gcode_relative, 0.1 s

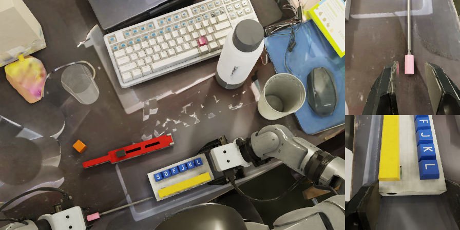R 161 -72 15, -3 79 -61, 100 3 -1, 64. L 134 210 42, 0 -66 -75, -100 -1 0, 28. Camera 108 26 984, 19 -6 -98, -30 -95 0

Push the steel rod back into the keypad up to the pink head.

T1 G91 G1 X0.0 Y0.0 Z0.0 A0.0 B0.0 C0.0 S53.6
T2 G91 G1 X0.0 Y-1.0 Z-4.1 A0.3 B0.0 C-0.3 S28.4
